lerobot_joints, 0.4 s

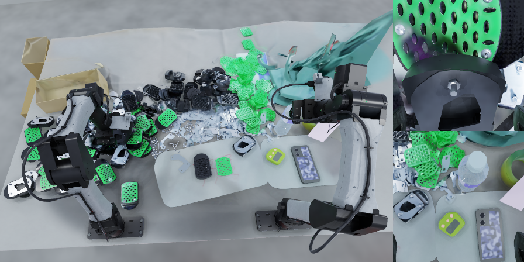R joints -13 76 98 -83 -7 -11, 276 -350 309, 49 1 -87, 0 -100 -1, 98. L joints 7 108 87 -73 9 97, 335 320 100, -5 -17 -98, -100 1 5, 86. Camera -103 11 924, 47 -1 -88, -4 -100 -1
{"right_j1.pos": -12.8, "right_j2.pos": 76.1, "right_j3.pos": 97.9, "right_j4.pos": -83.0, "right_j5.pos": -6.7, "right_j6.pos": -10.5, "right_grip.pos": 100, "left_j1.pos": 6.5, "left_j2.pos": 107.8, "left_j3.pos": 87.0, "left_j4.pos": -73.3, "left_j5.pos": 9.5, "left_j6.pos": 97.2, "left_grip.pos": 88}

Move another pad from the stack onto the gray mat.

{"right_j1.pos": -12.8, "right_j2.pos": 76.1, "right_j3.pos": 97.9, "right_j4.pos": -83.0, "right_j5.pos": -6.7, "right_j6.pos": -10.5, "right_grip.pos": 100, "left_j1.pos": 6.4, "left_j2.pos": 108.0, "left_j3.pos": 84.5, "left_j4.pos": -69.7, "left_j5.pos": 8.8, "left_j6.pos": 97.5, "left_grip.pos": 76}
